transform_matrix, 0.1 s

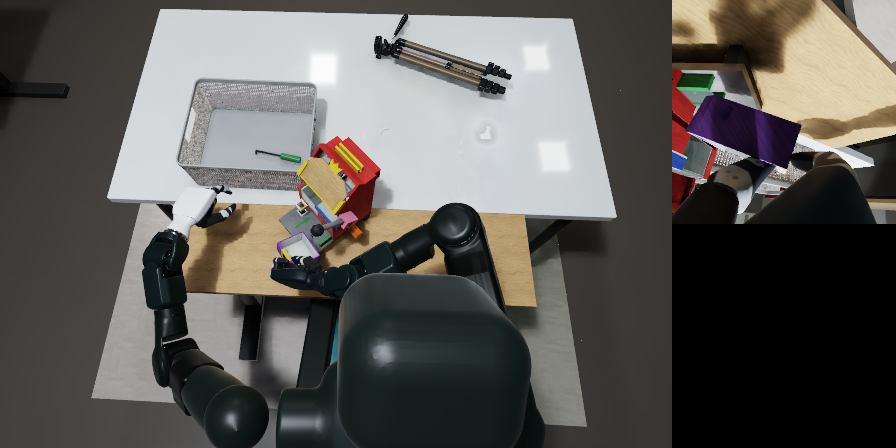R 341 184 143, 58 33 -74, -59 80 -10, 8, tips -32 67 212, -23 95 205, -28 67 143, -46 80 131, -69 90 130. L 504 344 145, 53 -61 -60, 84 28 46, 23, tips 8 71 218, 2 115 214, 16 73 152, 34 84 140, 58 94 142. Camera 22 49 1137, 39 3 -92, 3 -100 -1
right matrix: -0.560 -0.590 0.582 0.341 -0.498 0.801 0.332 0.184 -0.662 -0.104 -0.742 0.143; gripper: 0.008; thumb: -0.032 0.067 0.212; index: -0.023 0.095 0.205; middle: -0.028 0.067 0.143; ring: -0.046 0.080 0.131; little: -0.069 0.090 0.130
left matrix: 0.114 0.843 0.526 0.504 0.745 0.278 -0.607 0.344 -0.657 0.461 -0.596 0.145; gripper: 0.023; thumb: 0.008 0.071 0.218; index: 0.002 0.115 0.214; middle: 0.016 0.073 0.152; ring: 0.034 0.084 0.140; little: 0.058 0.094 0.142

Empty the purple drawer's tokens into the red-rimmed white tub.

right matrix: -0.462 -0.615 0.639 0.367 -0.556 0.762 0.332 0.204 -0.691 -0.202 -0.694 0.130; gripper: 0.000
left matrix: 0.102 0.849 0.519 0.501 0.756 0.273 -0.595 0.349 -0.647 0.453 -0.614 0.140; gripper: 0.019
